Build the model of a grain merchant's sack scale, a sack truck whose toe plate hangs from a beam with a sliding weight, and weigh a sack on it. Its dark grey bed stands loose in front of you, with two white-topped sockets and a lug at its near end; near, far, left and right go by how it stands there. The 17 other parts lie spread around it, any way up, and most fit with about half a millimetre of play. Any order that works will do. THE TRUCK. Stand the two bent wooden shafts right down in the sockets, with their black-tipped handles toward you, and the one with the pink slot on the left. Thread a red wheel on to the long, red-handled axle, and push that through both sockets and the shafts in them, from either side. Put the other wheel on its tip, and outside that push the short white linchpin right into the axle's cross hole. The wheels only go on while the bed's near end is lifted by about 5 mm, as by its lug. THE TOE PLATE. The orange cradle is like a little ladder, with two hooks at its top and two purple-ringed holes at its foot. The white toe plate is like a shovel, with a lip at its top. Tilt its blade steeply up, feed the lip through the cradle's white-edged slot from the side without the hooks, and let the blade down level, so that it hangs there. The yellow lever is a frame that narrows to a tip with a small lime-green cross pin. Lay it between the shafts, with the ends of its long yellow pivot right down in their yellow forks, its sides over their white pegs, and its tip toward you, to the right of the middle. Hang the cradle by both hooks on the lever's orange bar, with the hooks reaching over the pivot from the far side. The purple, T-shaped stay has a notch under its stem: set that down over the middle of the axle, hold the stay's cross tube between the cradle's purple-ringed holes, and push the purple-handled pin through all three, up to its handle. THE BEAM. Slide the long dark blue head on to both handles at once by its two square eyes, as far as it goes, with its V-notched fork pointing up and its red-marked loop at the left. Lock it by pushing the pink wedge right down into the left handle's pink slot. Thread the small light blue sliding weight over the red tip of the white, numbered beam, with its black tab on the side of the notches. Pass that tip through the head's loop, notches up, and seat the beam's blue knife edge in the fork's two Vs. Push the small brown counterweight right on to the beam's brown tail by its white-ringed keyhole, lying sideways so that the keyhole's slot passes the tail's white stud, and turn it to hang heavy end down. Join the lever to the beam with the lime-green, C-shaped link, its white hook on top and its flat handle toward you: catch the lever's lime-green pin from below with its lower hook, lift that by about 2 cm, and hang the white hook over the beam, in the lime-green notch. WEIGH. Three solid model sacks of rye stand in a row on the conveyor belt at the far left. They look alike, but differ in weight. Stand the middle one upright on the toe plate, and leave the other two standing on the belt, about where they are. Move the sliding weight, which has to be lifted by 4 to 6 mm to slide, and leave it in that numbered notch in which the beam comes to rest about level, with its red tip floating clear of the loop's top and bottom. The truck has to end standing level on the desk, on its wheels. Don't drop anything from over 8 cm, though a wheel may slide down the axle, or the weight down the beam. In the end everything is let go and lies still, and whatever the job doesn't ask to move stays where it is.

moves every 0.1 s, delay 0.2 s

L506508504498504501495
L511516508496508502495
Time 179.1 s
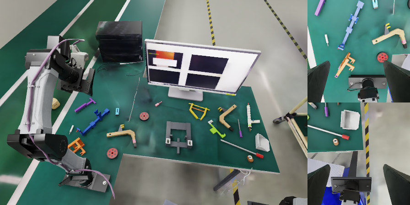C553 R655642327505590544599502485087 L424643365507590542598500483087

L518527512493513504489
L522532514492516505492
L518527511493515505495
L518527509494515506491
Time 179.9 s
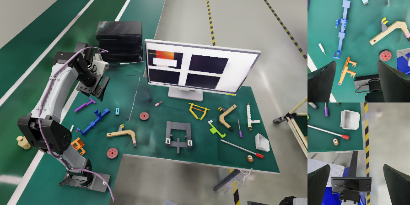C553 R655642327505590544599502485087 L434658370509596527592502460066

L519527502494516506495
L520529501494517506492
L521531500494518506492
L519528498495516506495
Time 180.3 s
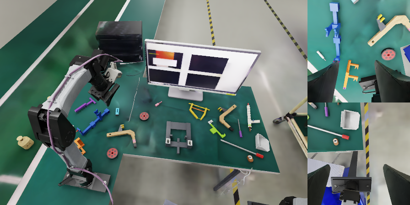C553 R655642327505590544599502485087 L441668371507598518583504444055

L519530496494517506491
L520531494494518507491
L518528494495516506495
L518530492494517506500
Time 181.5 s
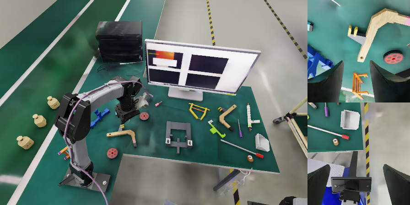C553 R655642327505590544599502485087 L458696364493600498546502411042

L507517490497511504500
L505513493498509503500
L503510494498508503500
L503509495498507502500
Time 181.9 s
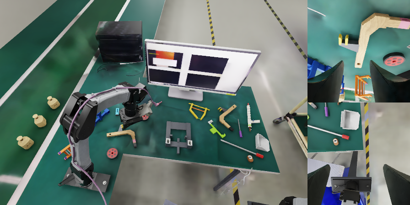C553 R655642327505590544599502485087 L460701361488599496536500407042

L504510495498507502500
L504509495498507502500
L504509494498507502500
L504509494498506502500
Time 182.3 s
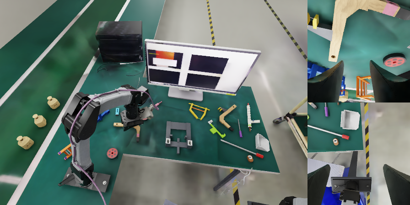C553 R655642327505590544599502485087 L461704359486599495532499405042

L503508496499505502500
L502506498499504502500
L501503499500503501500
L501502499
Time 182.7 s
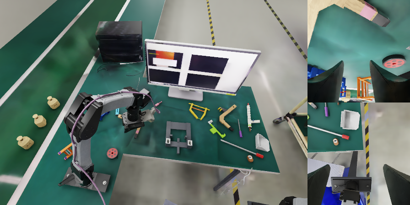C553 R655642327505590544599502485087 L462705358485599494528499404042

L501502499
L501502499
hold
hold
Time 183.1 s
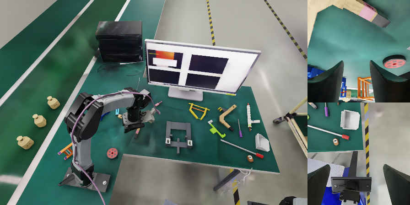C553 R655642327505590544599502485087 L462706358484599494528499404042

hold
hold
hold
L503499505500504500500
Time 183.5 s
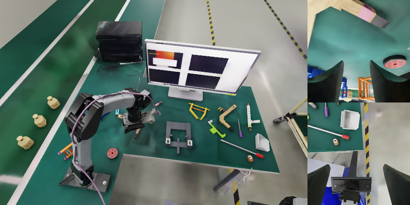C553 R655642327505590544599502485087 L462706358484599494526499403042

L505499510500508500500
L510498519500514499500
L515496528501519498500
L518494532502523498500
L517494529502523499500
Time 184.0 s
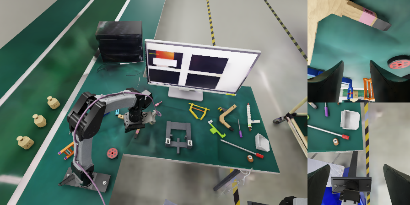C553 R655642327505590544599502485087 L464707362484599496515498401042

L513495522501519500500
L511495519501516500500
L510495518501514500500
L510495517501513499500
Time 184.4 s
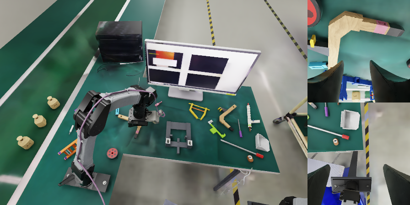C553 R655642327505590544599502485087 L468707369484599500495499400042

L509495515501511499500
L507495511501508499500
L507495511501507500500
L508495511500507500500
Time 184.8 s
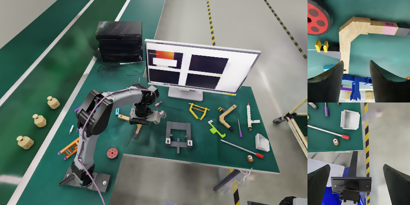C553 R655642327505590544599502485087 L470707373484599502484499401042

L509496512501508499500
L508496512501507499500
L507496509501505499500
L506496508501503499500
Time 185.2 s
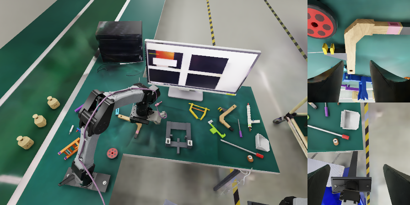C553 R655642327505590544599502485087 L471707375483599503478499403042

L504496506
L504496505
L504496505
L504496505
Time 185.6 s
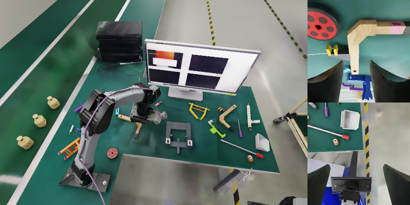C553 R655642327505590544599502485087 L472707376484599503474499403042

L503496503
L501498501
hold
hold
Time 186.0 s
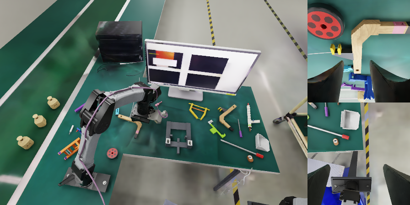C553 R655642327505590544599502485087 L473706377484599504474500403042

hold
L499507501
L498513501
L497513500
L494515497
L493517496
L492517495497500502500
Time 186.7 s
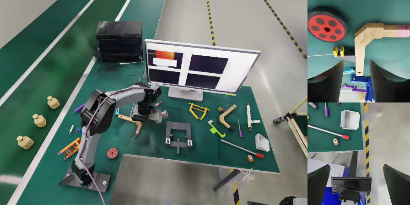C553 R655642327505590544599502485087 L474708378485599505474501404042

L492516495497500502500
L493514496
L493513496
L493513496
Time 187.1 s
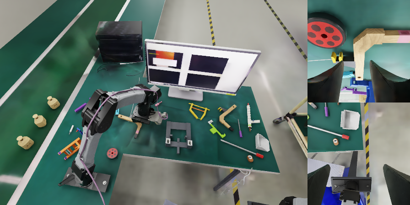C553 R655642327505590544599502485087 L474710378485599505473500404042

L493514496
L492514496
L492512495
L492509495
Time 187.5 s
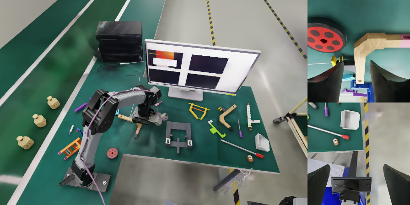C553 R655642327505590544599502485087 L474713378485599505473500404042

L493507496
L493507496
L493507497
L493507496
L494505497
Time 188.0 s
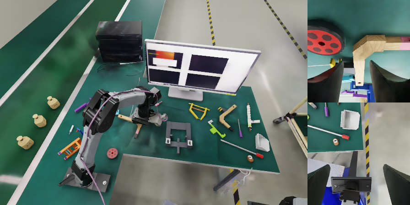C553 R655642327505590544599502485087 L473714378484599504472500404042

L495503499
L498501500
hold
hold
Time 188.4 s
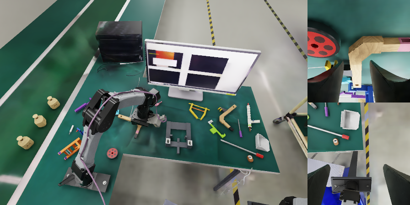C553 R655642327505590544599502485087 L472715377484599503473498404042

hold
L500500500500500500460
L500500500500500500460
L500500500500500500480
L500500500500500500484
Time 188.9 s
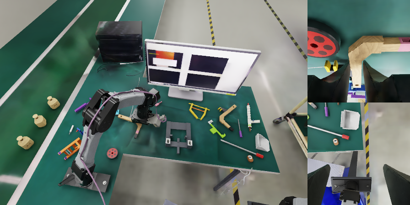C553 R655642327505590544599502485087 L472715377483599503473499404017

L500500500500500500484
L500500500500500500484
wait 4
L500489500
L500478500
L508469501503498495490
L519461505508495488490
L527462505511491481490
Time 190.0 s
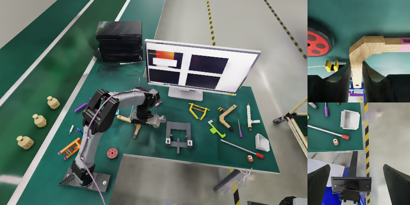C553 R655642327505590544599502485087 L470714375481598500473495404017

L534464504512488475490
L535471497510487473490
L533478489505488474490
L533478486503489473490
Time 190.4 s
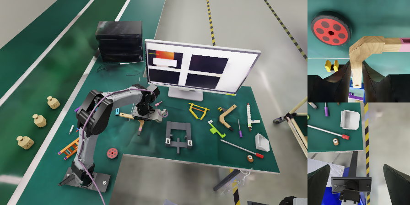C553 R655642327505590544599502485087 L477708378500599511482511402017

L536474486503490472490
L537469485503491471490
L537467483502492470490
L536466481500493470490
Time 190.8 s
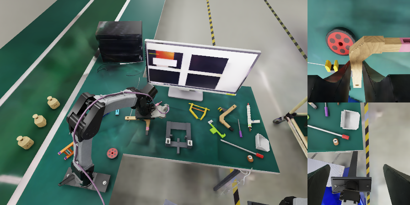C553 R655642327505590544599502485087 L485706376523596518496519402017

L534465479499494470490
L534462477498496470490
L533460474498498470490
L532457472497500469490
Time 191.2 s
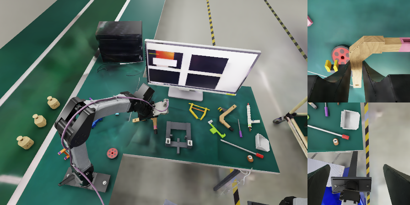C553 R655642327505590544599502485087 L493701372547585524509522403017

L530456470496501469490
L528457468495503470490
L527457465495505470490
L526459463494507471490
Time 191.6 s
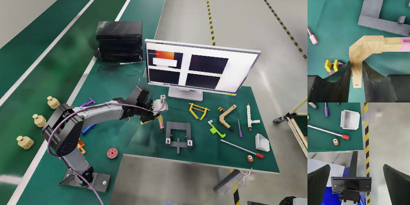C553 R655642327505590544599502485087 L501693367569567525517519403017

L524461462494509471490
L523464461493511472490
L521467459493513474490
L520474459493515475490
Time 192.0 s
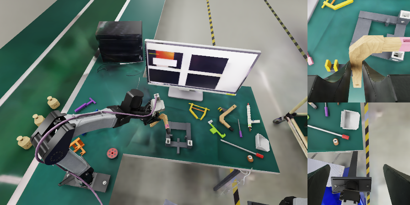C553 R655642327505590544599502485087 L508685360587544521517513402017

L520479459493517476490
L517488460492518480490
L513500462491518486490
L509507465491516490490
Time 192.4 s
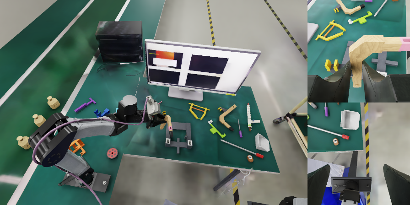C553 R655642327505590544599502485087 L514678353598516510508511401017

L506508472492513494490
L505508478493510497490
L503507483495508498490
L503505485497506498490
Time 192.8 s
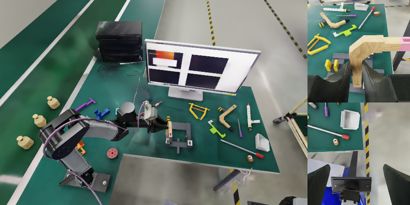C553 R655642327505590544599502485087 L516682347600508499498505400017

L503505486498506498490
L503505487498506498490
L502503489498505498490
L502501489498505499490
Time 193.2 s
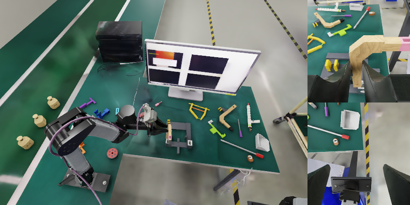C553 R655642327505590544599502485087 L516684345600505496496505400017

L502498491498504499490
L503496492498504499490
L503497492499503499490
L502497492499503499490
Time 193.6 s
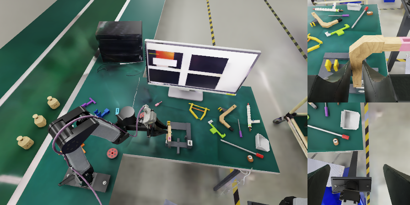C553 R655642327505590544599502485087 L516685344600505495495504400017

L502497494
L501498496
L501498498
L500498499
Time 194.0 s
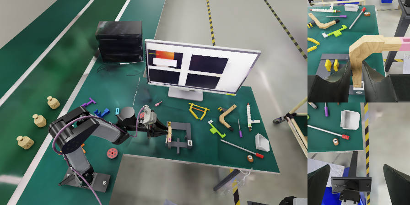C553 R655642327505590544599502485087 L517685343600505492492503400018

L500498500
hold
L500498500
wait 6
L501501501500500500490
L501503501499500501490
L502506501
L502508501
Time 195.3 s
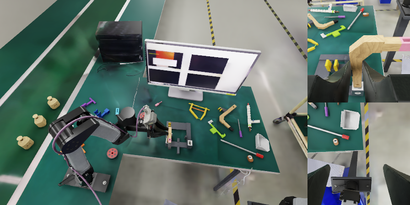C553 R655642327505590544599502485087 L517685342600504492492502400018

L503509502498500502490
L503512503497500503490
L503511503497500503490
L502509503498500502490
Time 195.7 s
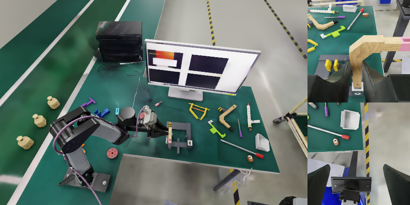C553 R655642327505590544599502485087 L517685342600504492491502400018

L502506503
L502505503
L502505503
L502505503
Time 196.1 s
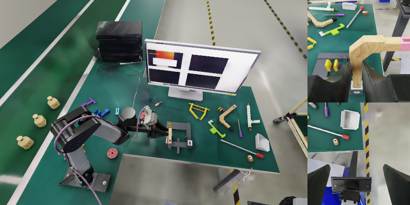C553 R655642327505590544599502485087 L517686342599505491491501400018

L502504502
L502503502
L501501501
hold
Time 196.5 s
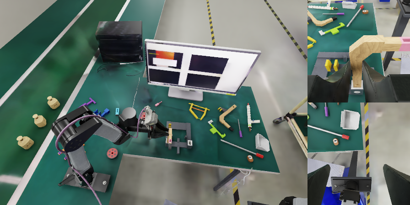C553 R655642327505590544599502485087 L517688342599506491491501400018

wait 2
L500502500
L499505500501500499490
L498507500
L497508500
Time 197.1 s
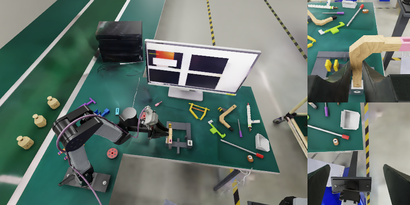C553 R655642327505590544599502485087 L518688342599506491491501400018

L496511500501499499490
L496513500
L495512500
L495511500
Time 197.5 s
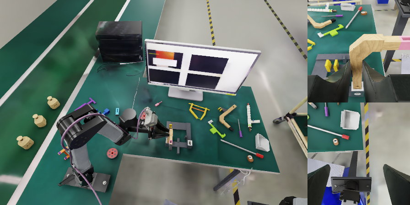C553 R655642327505590544599502485087 L518689342599503489489503401018

L495511500499498502490
L495511500499498502490
L495511501499498502490
L495511501499498502490
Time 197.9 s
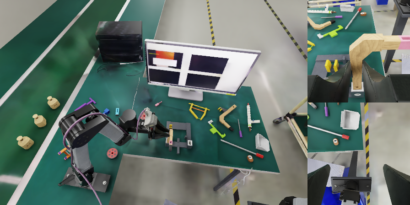C553 R655642327505590544599502485087 L518689342599502489488503401017

L496510500498498502490
L496510500498498503490
L496509500498498503490
L497508500498499502490
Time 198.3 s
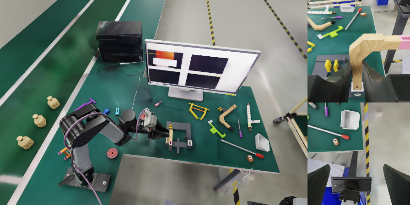C553 R655642327505590544599502485087 L518689342599502489489504401017

L497506500
hold
L500496499
L500496499
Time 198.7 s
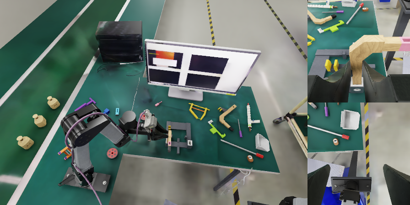C553 R655642327505590544599502485087 L517692342600504491491503400018

L500496500
L500496500
L500496500
L500496499
L500496499
L501497499
L501497499
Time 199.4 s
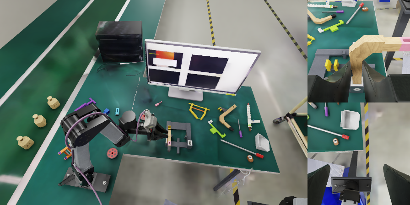C553 R655642327505590544599502485087 L517692342600504491491502400018

L501501499
L501504500
L500507500
L501508500
L501509500
L501511499
